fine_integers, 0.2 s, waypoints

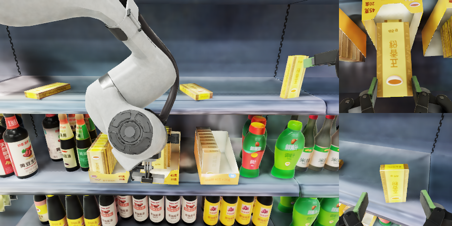R 505 -377 438, 88 33 -34, 35 -94 0, 86. L 494 69 202, 86 -6 -51, 7 100 0, 56. Camera -74 27 520, 93 1 -37, 1 -100 0
50511,-37653,43846,-23719,-4253,-16708,8560,49413,6899,20180,722,21079,-417,5592

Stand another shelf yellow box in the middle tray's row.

53532,-36729,43012,-23769,-4304,-16629,8541,53525,6629,18374,647,21020,-361,4266
